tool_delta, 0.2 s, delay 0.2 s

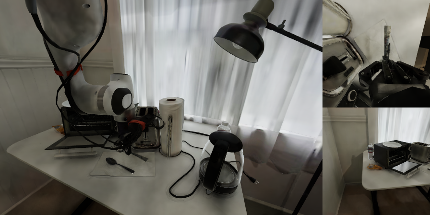R -143 392 476, 2 100 -1, -45 0 -89, 8. Camera 470, 1 34 94, 100 -2 0

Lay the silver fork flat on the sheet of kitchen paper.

R491485556499499495492
